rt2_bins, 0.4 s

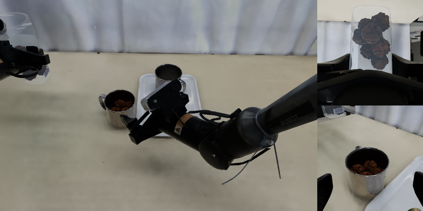R 346 34 109, 67 66 -34, 71 -70 4, 98. L 464 331 172, 92 6 -39, -7 100 -1, 67. Camera 5 3 492, 67 -2 -74, 0 -100 3

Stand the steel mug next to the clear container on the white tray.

0 132 133 118 129 128 128 1 128 128 128 128 128 128 187
